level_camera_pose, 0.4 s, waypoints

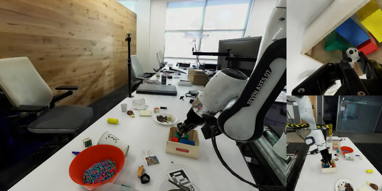R 184 371 546, -25 88 40, -87 -2 -49, 24. Camera 430, 0 33 94, 100 -1 0
R546593387475588540413498451024

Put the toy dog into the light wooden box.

R546594387477588540413499451038
